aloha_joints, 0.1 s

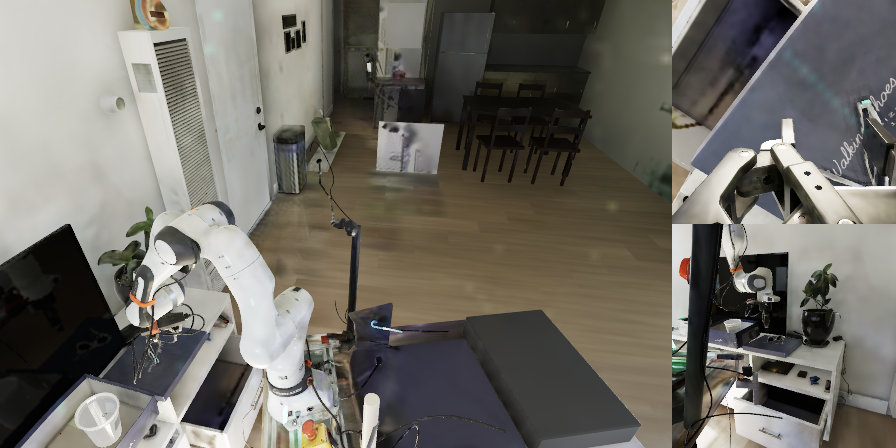R joints -33 30 -2 -126 4 157 32, 450 -320 645, 2 1 -100, 94 33 3, 50. Camera -61 712 1743, -11 -85 -52, -99 13 0
[-0.580, 0.515, -0.035, -2.191, 0.078, 2.739, 0.560, 0.58]

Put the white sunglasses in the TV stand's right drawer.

[-0.570, 0.738, -0.032, -1.837, 0.028, 2.589, 0.485, 0.57]
